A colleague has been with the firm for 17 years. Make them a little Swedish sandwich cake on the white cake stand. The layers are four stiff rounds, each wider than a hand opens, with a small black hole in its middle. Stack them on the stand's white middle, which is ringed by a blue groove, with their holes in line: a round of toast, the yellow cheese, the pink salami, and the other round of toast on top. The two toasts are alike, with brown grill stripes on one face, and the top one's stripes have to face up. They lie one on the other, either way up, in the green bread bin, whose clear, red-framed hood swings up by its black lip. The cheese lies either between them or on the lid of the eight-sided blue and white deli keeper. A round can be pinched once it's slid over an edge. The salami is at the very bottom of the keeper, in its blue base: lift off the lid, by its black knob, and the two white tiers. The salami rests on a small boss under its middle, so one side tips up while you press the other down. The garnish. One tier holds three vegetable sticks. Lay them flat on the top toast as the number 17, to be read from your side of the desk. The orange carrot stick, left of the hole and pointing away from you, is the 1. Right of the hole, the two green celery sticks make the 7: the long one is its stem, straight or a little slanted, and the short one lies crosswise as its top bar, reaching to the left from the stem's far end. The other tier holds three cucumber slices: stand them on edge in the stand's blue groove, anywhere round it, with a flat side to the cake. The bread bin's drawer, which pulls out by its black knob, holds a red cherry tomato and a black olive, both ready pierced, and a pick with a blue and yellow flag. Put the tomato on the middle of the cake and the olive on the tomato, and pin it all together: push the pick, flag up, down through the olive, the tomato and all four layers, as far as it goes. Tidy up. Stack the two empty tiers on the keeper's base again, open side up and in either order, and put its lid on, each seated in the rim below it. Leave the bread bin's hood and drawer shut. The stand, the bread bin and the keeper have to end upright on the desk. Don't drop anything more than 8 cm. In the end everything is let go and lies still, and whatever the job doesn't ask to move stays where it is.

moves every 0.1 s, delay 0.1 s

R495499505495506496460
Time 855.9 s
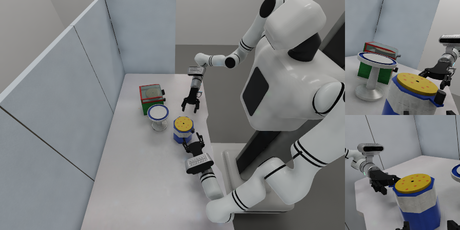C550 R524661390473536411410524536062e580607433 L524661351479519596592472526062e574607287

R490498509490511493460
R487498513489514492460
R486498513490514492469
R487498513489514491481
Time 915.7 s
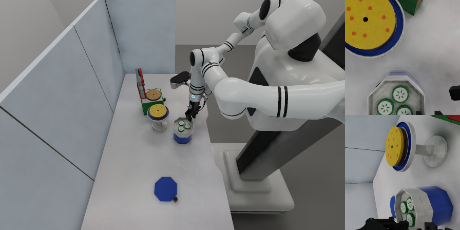C550 R526655383456547424523588541000e598582471 L526654372500600500572500569024e540571321

L498500499
hold
hold
hold
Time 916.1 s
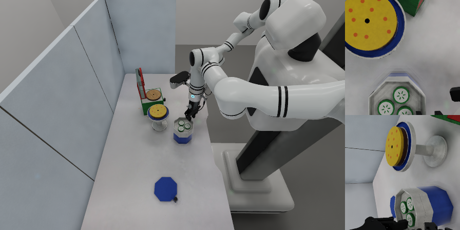C550 R526655383456547424523588541000e598582471 L526654372500600500572500570024e540571321

hold
hold
hold
L498504502500500500491
L497508503500500500491
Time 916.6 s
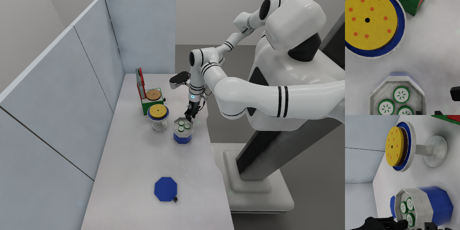C550 R526655383456547424523588541000e598582471 L525654371500600500572500570023e540571321

L498509504500500500494
L499508503
L500505502e499494504
L501505501e498493503
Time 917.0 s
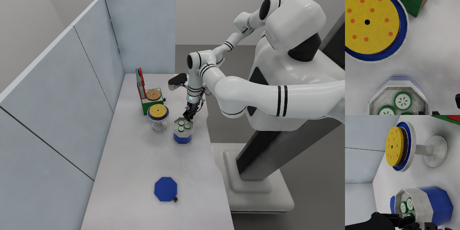C550 R526655383456547424523588541000e598582471 L524657372500600500571500570015e541571322

L499504502
L499506500
L501506501
L502504501
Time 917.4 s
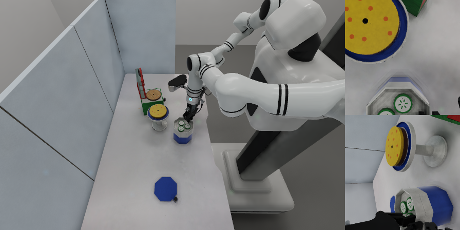C550 R526655383456547424523588541000e598582471 L524659373500600500571500570015e540570322

L502502500
hold
Le499496502
Le499496502
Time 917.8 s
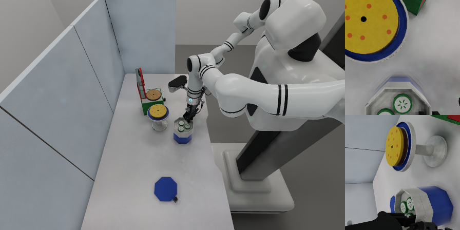C550 R526655383456547424523588541000e598582471 L524660372500600500571500570015e541570322

L499498502
hold
hold
hold
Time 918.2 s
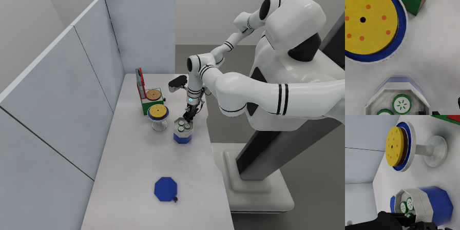C550 R526655383456547424523588541000e598582471 L524660373500600500571500570015e540570322

hold
hold
hold
L500500500500500500485
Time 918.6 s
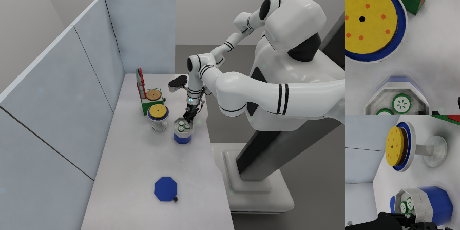C550 R526655383456547424523588541000e598582471 L524660373500600500572500570015e540570322

L500500500500500500485
L500500500500500500494
hold
hold
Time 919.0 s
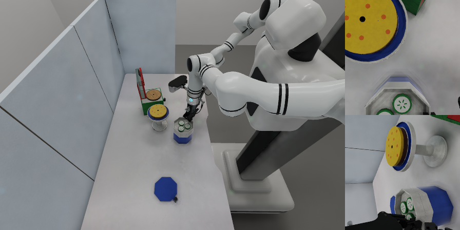C550 R526655383456547424523588541000e598582471 L524660373500600500572500570003e540569322

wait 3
L500489500
L500478499
L500480492
L501489485499499500498
L503498474499497499498
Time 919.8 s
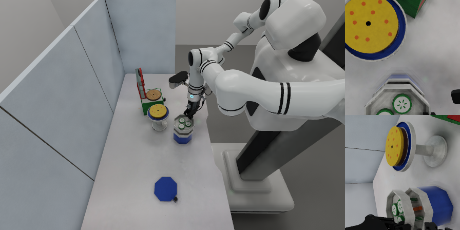C550 R526655383456547424523588541000e598582471 L525653371500600500571500570003e538567319

L505503466500497500498
L504505461500496500498
L501503475e496501475
L501503475499497500498e498500476
